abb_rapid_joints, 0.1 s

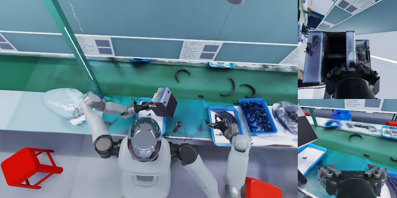R joints -142 49 110 120 54 -31 -49, 296 -472 283, 76 30 -58, 35 -93 -2, 102. L joints 169 55 -72 -92 -155 22 83, 378 -64 304, 8 -86 50, 21 51 84, 26. Camera -150 -18 1402, 46 1 -89, 5 -100 1
T_ROB_R: MoveAbsJ [-142.5,48.8,110.3,120.4,54.4,-31.1,-49.2], vmax, fine, tool0;
T_ROB_R: g_MoveTo 101.8;
T_ROB_L: MoveAbsJ [169.0,55.4,-72.5,-92.1,-154.5,21.9,82.6], vmax, fine, tool0;
T_ROB_L: g_MoveTo 26.3;

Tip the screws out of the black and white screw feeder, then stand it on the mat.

T_ROB_L: MoveAbsJ [171.5,57.1,-73.5,-92.5,-155.3,20.3,85.4], vmax, fine, tool0;
T_ROB_L: g_MoveTo 0.0;
